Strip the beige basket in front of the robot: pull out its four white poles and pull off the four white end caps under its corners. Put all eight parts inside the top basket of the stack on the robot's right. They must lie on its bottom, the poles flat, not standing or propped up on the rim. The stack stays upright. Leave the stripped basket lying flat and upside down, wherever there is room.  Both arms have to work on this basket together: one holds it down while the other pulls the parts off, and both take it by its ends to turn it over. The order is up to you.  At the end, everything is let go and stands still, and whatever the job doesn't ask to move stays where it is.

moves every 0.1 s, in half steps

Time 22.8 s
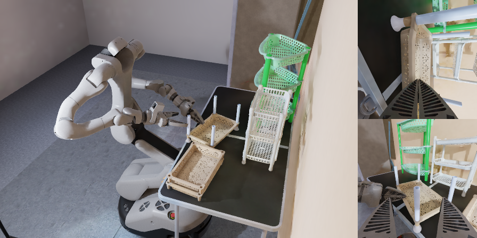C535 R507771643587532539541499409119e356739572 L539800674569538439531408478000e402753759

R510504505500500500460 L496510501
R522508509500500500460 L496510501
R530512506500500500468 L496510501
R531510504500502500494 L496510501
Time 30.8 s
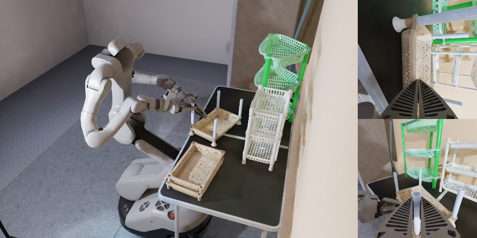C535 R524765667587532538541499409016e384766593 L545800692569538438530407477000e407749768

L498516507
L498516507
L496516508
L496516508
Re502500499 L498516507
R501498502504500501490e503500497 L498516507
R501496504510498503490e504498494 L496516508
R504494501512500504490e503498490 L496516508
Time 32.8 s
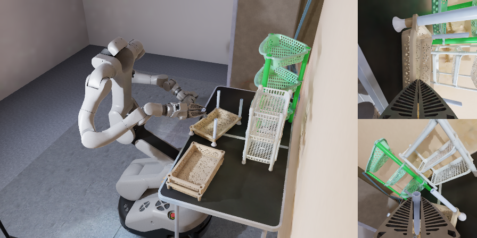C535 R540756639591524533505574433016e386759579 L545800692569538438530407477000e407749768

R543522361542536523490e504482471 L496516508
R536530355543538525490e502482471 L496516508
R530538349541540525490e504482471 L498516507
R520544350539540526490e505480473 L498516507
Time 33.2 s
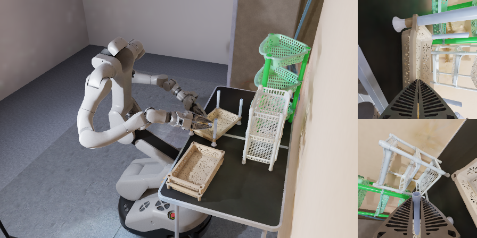C535 R546761615593531520480588457016e386756575 L545800692569538438530407477000e407749768

R511552354537540527490e505480473 L496516508
R501556363536538527490e504482475 L496516508
R491558371535536526490e503482478 L496516508
R484556385532534524490e501482478 L496516508
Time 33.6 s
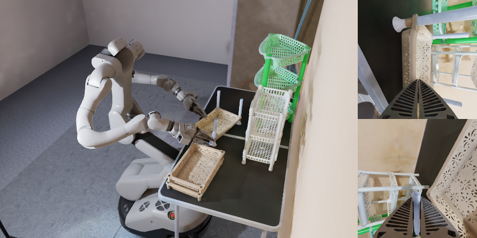C535 R546773585588546505454588494016e387753569 L545800692569538438530407477000e407749768

R476558398530532523490e501482480 L496516508
R473554414527530522490e500484483 L498516507
R473546425524526519490e501486485 L498516507
R474538439521520516490e500488487 L496516508
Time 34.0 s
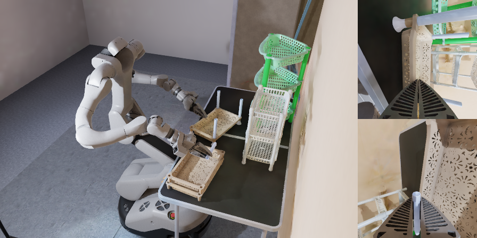C535 R541783570581558499443580519016e387750566 L545800692569538438530407477000e407749768

R477532453516516513490e500490489 L496516508
R478528470510512511490e500494494 L496516508
R487516481506508506490e499496496 L496516508
R495506491e499498498 L496516508
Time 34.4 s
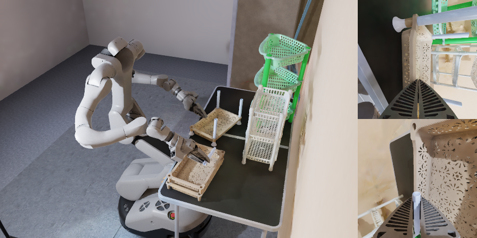C535 R538787565578563497441575528016e387749565 L545800692569538438530407477000e407749768

R496504495 L496516508
R497504497 L496516508
R497504499 L496516508
R497504499 L496516508
R497504499 L496516508
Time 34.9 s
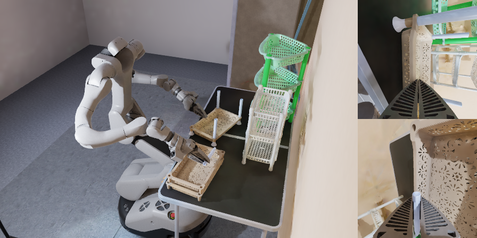C535 R538787564578563497441575529016e387749565 L545800692569538438530407477000e407749768

R497504499 L496516508
L496516508
L496516508
L496516508
L496516508
L498516507
L496516508
L496516508
R500512500 L496516508
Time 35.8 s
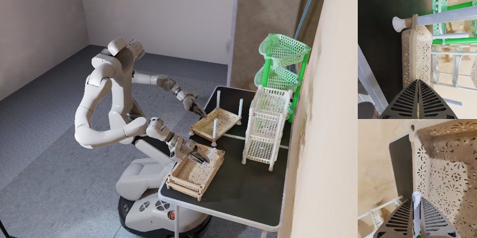C535 R538788564578563497441575529016e387749565 L545800692569538438530407477000e407749768

R498524501 L496516508
R498532505 L496516508
R498532507 L496516508
R498532505 L496516508
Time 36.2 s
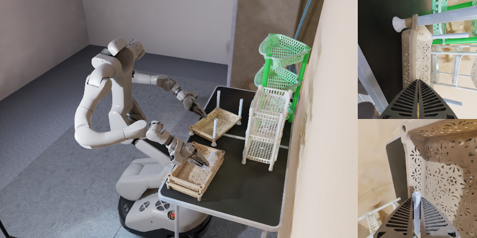C535 R537793563578563496441575530016e386750566 L545800692569538438530407477000e407749768

R498532505 L496516508
R498528507 L496516508
R500520506 L496516508
R500516506 L496516508
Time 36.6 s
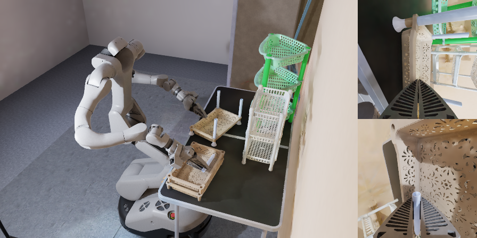C535 R537798563577563496441575530016e385750567 L545800692569538438530407477000e407749768

R500510506500500500514 L496516508
R501504508500498500513 L496516508
R502500506500498500512 L496516508
R501498504 L496516508
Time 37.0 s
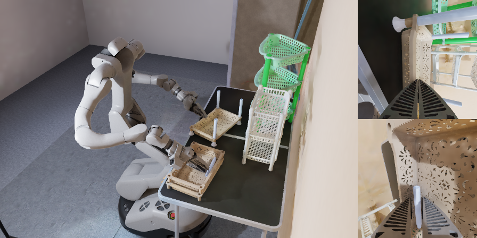C535 R537799563577563497440574530027e385751568 L545800692569538438530407477000e407749768

R502498506 L496516508
R502498506 L496516508
R501498504 L496516508
R492490503 L496516508
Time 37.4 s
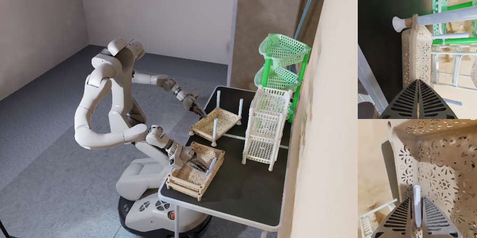C535 R537799564578563497440575530027e385751568 L545800692569538438530407477000e407749768

R484484502 L496516508
R474486503 L498516507
R472490504 L496516508
R471490502 L496516508
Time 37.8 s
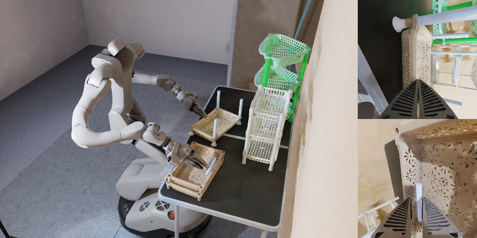C535 R534795564578563497441575529027e382749567 L545800692569538438530407477000e407749768

R471488502 L496516508
R475494503 L496516508
R480498503501502502538 L496516508
R481496501501502502538 L496516508
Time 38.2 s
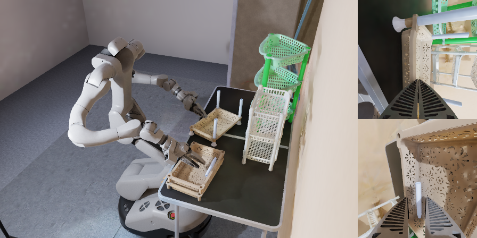C535 R530792564578563497441575529052e378747566 L545800692569538438530407477000e407749768

R487498498501502502523 L496516508
R492504501 L496516508
R496504499 L496516508
R496504499 L496516508
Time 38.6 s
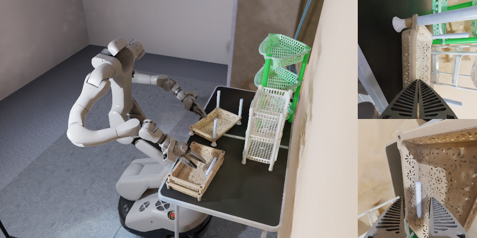C535 R529791564578563497441575529064e377747566 L545800692569538438530407477000e407749768

R496504499 L496516508
R497502499 L496516508
L498516507
L498516507
